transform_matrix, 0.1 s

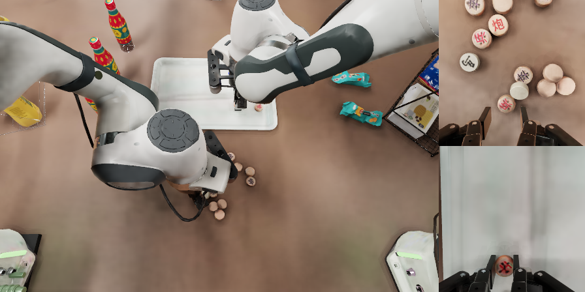R 448 -73 29, 0 0 -100, 100 4 0, 24. L 167 57 39, 0 0 -100, -86 -51 0, 41. Camera 0 0 700, 41 -2 -91, 0 -100 2
right matrix: -0.037 0.999 0.000 0.448 0.999 0.037 0.001 -0.073 0.001 0.000 -1.000 0.029; gripper: 0.024
left matrix: 0.512 -0.859 -0.002 0.167 -0.859 -0.512 0.000 0.057 -0.001 0.001 -1.000 0.039; gripper: 0.041

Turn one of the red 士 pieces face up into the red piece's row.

right matrix: -0.088 0.996 0.000 0.447 0.996 0.088 0.001 -0.070 0.001 0.000 -1.000 0.020; gripper: 0.000
left matrix: 0.512 -0.859 -0.001 0.167 -0.859 -0.512 0.000 0.057 -0.001 0.001 -1.000 0.039; gripper: 0.042
